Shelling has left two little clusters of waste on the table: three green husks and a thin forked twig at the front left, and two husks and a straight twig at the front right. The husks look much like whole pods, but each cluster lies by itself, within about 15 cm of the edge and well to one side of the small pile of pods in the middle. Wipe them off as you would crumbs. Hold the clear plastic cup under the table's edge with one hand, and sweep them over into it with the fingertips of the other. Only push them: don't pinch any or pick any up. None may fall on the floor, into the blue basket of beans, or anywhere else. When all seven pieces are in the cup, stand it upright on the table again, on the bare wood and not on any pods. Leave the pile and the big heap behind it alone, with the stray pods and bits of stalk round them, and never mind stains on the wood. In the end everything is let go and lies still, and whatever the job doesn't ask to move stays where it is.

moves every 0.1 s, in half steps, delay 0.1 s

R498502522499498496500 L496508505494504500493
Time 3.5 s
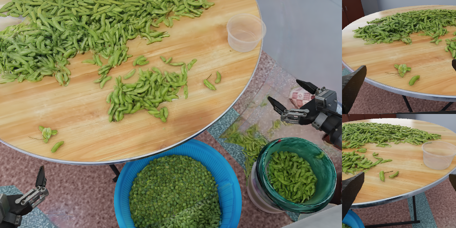C562 R573667364448529581584499554101e635675216 L414666307492532594599493511100e459676156

R493504544498494491500 L492514512487508502494
R490504562499492489500e568472589 L488518519480510503487e402454499
R491506566497494489500e574458595 L488520521479512502490e388436497
R491510566496494486500 L487528517476512503485
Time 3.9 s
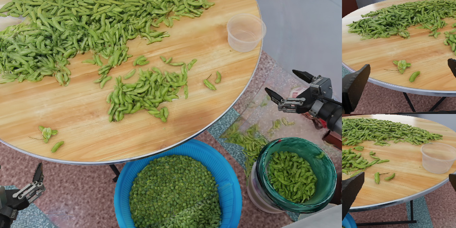C562 R571668374447533578581493558101e644671229 L413669311498543590600495505088e446670157

R491508566498492487500 L485530516476512503490
R492506569498492487500e551444596 L486524521478512504485e403428520
R492508569497492489500e554426595 L485522523479512502490e400412521
R492510569498492487500 L484530518476512503485
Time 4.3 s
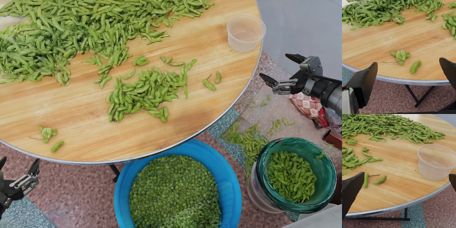C562 R569669387446539574577487563101e654661248 L411674315504556583600497497072e427656161

R494512569496494486500 L483530516476512503490
R492508569498494487500e528418591 L484524518478512504485e420402539
R492508569497494489500e524404588 L484526518476512503490e424394545
R495518567496494486500 L482530518476512503485
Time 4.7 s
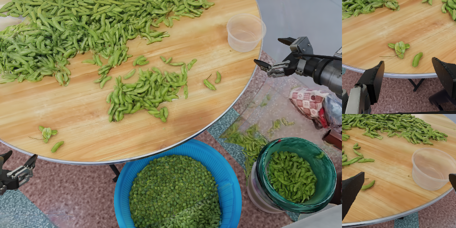C562 R566670401446545571572482567101e659647266 L409679319510569572599498488055e411638169

R493520567498494487500 L480530517476512503490
R489522566498494487500 L482528518476510503485
R486526563498494487500e465522569 L482524518478510504490
R488512540498496493500e477512543 L486516511487506502493
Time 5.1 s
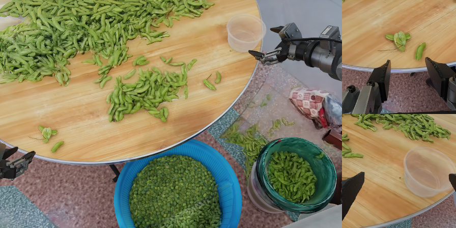C562 R563676413447553567566476571101e656642281 L406685323514580558598498480038e401619182

R489514532498496493472 L485514508487506502490
R487520532498496491472 L491518508485508500491
R485522531498496493479 L486514511487506502494
R492512521499496496494 L489514503491502502500
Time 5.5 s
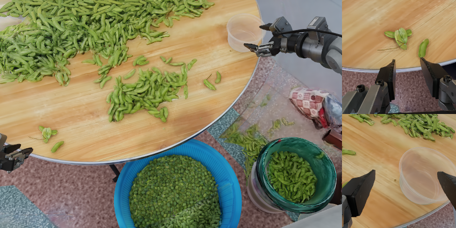C562 R561680418448556565563474573074e652644287 L405687325516584551597496476030e398608190

R496512515499498496476e492492519 L495512503493504502492
R492516512499498496476e495490517 L497510503492504500492
R493516510499498496483 L494508505494502500494
R495512511499498496495 L493508504496502501500
